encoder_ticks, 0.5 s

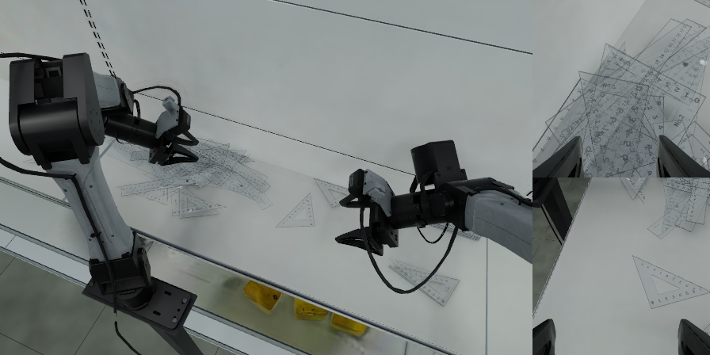R joints 31 97 59 -27 -50 -56, 241 -18 117, -16 80 -58, 99 17 -4, 78. L joints 33 108 62 -51 54 99, 322 356 66, 38 -72 -58, -89 -46 -1, 46. Camera -122 -1 725, 54 21 -82, 37 -93 0
2395,3148,2715,1741,1478,1411,78,2422,3279,2753,1473,2666,3179,46

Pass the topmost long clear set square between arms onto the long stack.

2395,3148,2715,1738,1478,1411,77,2421,3291,2744,1496,2664,3177,46
